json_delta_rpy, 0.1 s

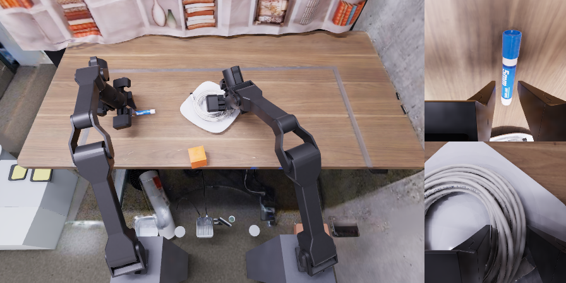R 553 -35 31, 55 18 -82, 17 -98 -10, 32. L 512 320 47, 22 -28 -93, 97 10 20, 23. Camera -23 29 775, 48 -1 -88, -1 -100 0

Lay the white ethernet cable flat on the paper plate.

{"right": {"grip": 0.55}}
